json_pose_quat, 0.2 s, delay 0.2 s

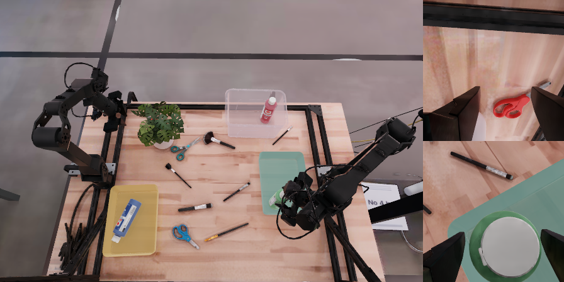R -80 -233 121, 26 50 -82, 88 -48 -1, 63. L 252 392 87, 2 -34 -94, 100 7 -1, 43. Camera -296 18 1035, 43 0 -90, 1 -100 0
{"right": {"position": [-0.080, -0.233, 0.121], "rotation": [0.155, -0.821, -0.488, -0.253], "gripper": 0.063}, "left": {"position": [0.252, 0.392, 0.087], "rotation": [0.123, 0.672, 0.720, -0.121], "gripper": 0.043}}

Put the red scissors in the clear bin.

{"right": {"position": [-0.080, -0.233, 0.189], "rotation": [0.155, -0.821, -0.488, -0.254], "gripper": 0.064}, "left": {"position": [0.304, 0.367, 0.086], "rotation": [0.117, 0.773, 0.600, -0.170]}}
